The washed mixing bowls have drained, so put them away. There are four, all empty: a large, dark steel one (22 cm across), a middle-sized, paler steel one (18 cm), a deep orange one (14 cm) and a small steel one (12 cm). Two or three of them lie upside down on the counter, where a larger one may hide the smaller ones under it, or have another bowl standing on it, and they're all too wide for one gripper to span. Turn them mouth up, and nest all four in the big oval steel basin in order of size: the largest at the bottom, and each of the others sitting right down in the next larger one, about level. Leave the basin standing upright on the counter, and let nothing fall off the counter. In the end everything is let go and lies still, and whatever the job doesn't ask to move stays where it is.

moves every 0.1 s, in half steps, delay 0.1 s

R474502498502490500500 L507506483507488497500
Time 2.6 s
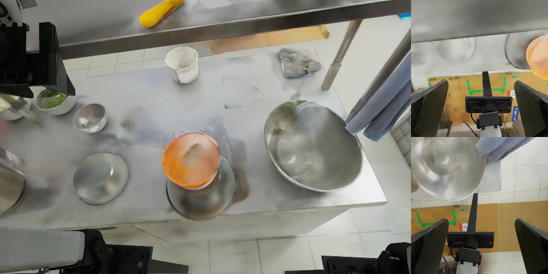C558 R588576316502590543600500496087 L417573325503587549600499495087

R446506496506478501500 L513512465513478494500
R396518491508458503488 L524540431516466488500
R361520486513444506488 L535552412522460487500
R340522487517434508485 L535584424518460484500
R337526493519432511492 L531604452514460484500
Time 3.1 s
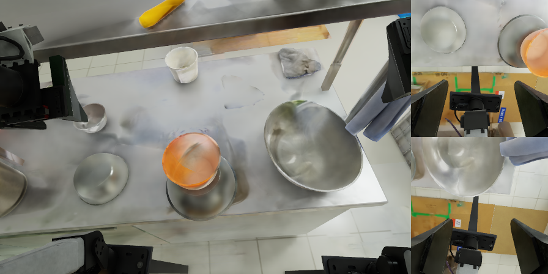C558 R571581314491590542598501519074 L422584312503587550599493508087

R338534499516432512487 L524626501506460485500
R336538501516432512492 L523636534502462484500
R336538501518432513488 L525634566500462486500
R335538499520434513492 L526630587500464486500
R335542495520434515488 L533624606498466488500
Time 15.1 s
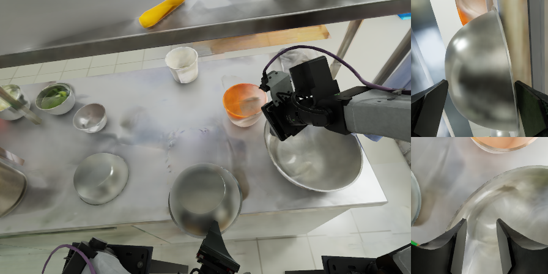C558 R536637337464578552580497559039 L487669279542508590479598501087

R609452386489516508500 L495444538495482489500
R606456380487516508500 L487440547496478487500
R599462371487518506505 L485428546494480485500
R594466364489520507505 L488416543494482483500
R587470361493526505500 L490408539494486483493
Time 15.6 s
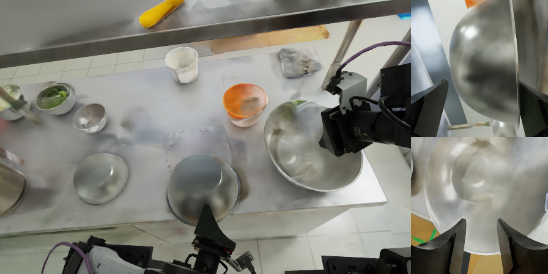C558 R562625318470575559590502544042 L483658288529507595485599497087

R582470362497530506500 L494406540494486483493
R564476392502528502500 L496414544495486489479
R546482422502524500500 L497422546495486493483
R513498453498508502500 L499434548496488499477
R496506473493498503500 L497442550496490501486
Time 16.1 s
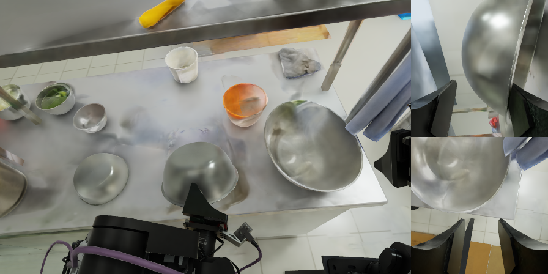C558 R580615299488570571598498519043 L478640298515506599497600495062

R490508484495496503500 L497456548495490505482
R489506490497496504500 L501462547496492501490
R491504493 L504472541496494499489
R493502495 L508480540496494501494
R495502495 L513484536496496497493
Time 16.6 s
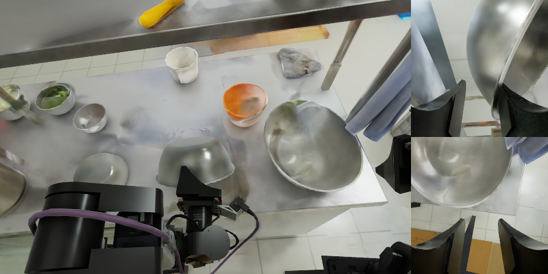C558 R580616297486571569598499520043 L473633307501506600495600494038

R496500497 L517484535497496493500
L522490527497500493494
L525492524497502493500
L526488530496502497489
L523484540496502499491
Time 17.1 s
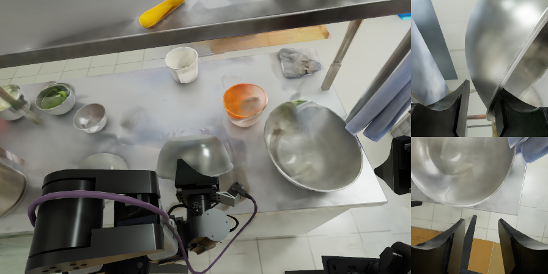C558 R579616297485571569598500521043 L470632312493506600496600493028

L513472563496498499485
L506462582496494497489
L500460597497492495487
L499464603496492497490
L502462587494498501486
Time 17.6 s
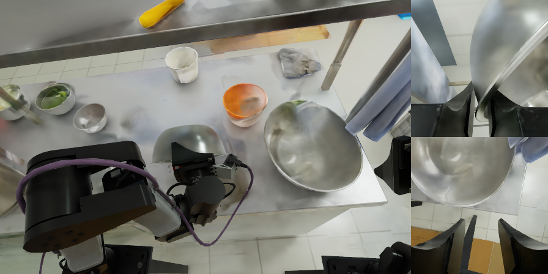C558 R579616297485571569598500521043 L465627325478506597498600493012

L506456570493502503491
L518452543496510501500
L526440528501510494500
L532446519503512490500
L530456516504510488497
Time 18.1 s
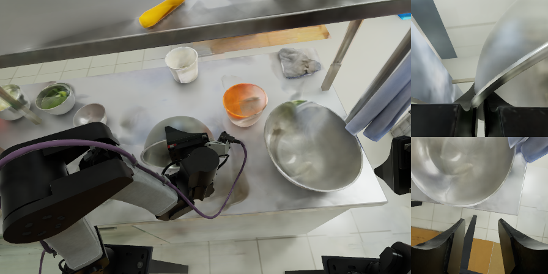C558 R579616297485571569598500521043 L462622334473508596496599490004

L528470516503510490497
L528474516503510492497
L528472516504510488497
L528472516504510488497
L522474513506508489497
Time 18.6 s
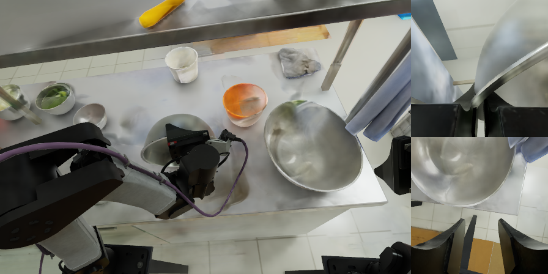C558 R579616297485571569598500521043 L463620334474509596496599490004

L515480508505504493497
L506492503
L502496502
L502496500
L502496500
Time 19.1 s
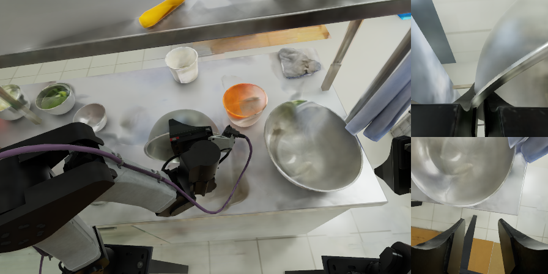C558 R579616297485571569598500521043 L465618336477508597498600491004

hold
hold
hold
hold
hold
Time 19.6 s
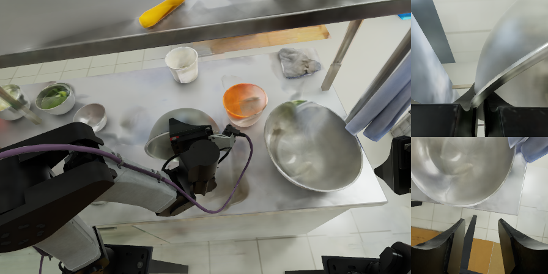C558 R579616297485571569598500521043 L466617336477507597499600492004

hold
hold
L493522503494496483497
L491540505489494464497
L484548510484486439497
L478548511481482421497
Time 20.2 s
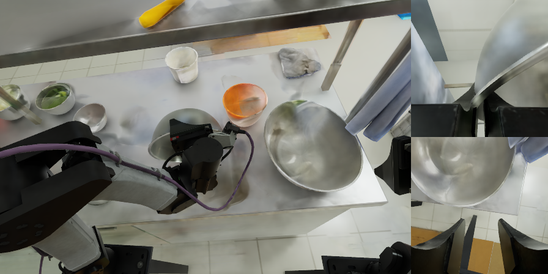C558 R579616297485571569598500521043 L466619337476511597510599491004

L477544507479476410497
L476548499477472408497
L480550485472468411497
L483550475470464411497
L495542465468458413497
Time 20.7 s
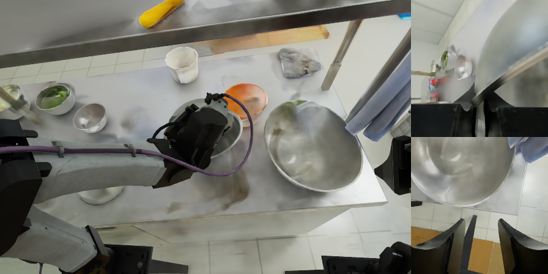C558 R579616297485571569598500521043 L464622341475533591562577490004

L504534460470454411497
L519526452468450413497
L526520445468446415497
L543512438464442416497
L556510433461440420497
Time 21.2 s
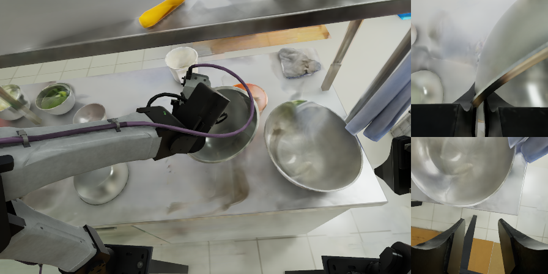C558 R579616297485571569598500521043 L470625338479559578595532501004

L573512426454436425497
L587520417445436432497
L604524406438436441497
L618522394433438446497
L628518385428440453497
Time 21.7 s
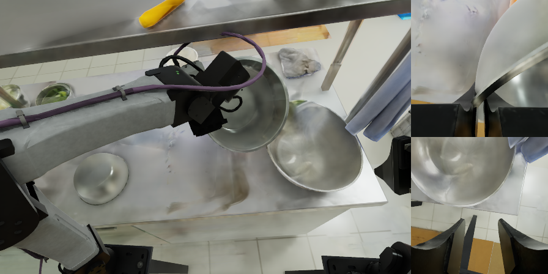C558 R579616297485571569598500521043 L491621332492581558594486532004

L628518381425440459497
L628522381424442469497
L626528381423444475497
L620546394430452482497
L610558409435460489497
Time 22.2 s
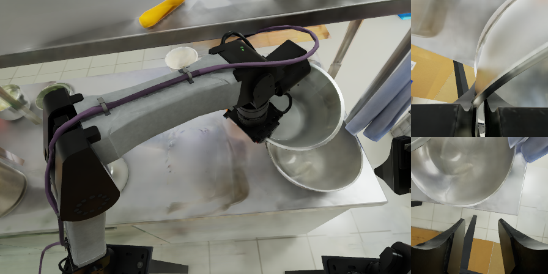C558 R579616297485571569598500521043 L524620319511596527574474562004

L582582437450472497497
L562598462463480505497
L528594474474488510497
L515578482482492512497
L497548477486494510497
